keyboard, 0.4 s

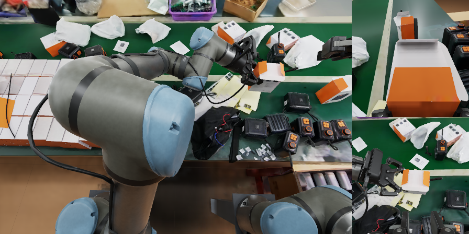R 351 321 293, 0 87 50, 100 1 -2, 30. L 326 588 437, 84 53 -9, -11 1 -99, 62. Camera 752, -2 92 40, 100 2 0

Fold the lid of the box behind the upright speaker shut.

R> x1 L> d54 f16 s38 e5 x40
